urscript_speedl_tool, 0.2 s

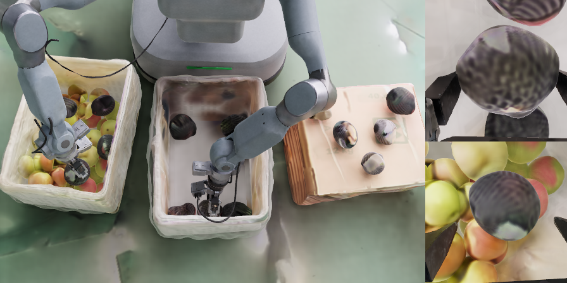R -424 1718 529, -6 100 -2, 71 3 -70, 99. L 22 1835 408, -16 90 -41, -6 40 91, 83. Camera 1924, 2 94 34, 100 -2 0

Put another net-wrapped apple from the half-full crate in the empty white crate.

speedl(in_tool([0.000, 0.004, 0.021, 0.05, -0.02, 0.00]), a=5) # right
rq_move(7) # right
speedl(in_tool([-0.003, 0.008, 0.014, 0.00, 0.00, 0.00]), a=5) # left
rq_move(151) # left
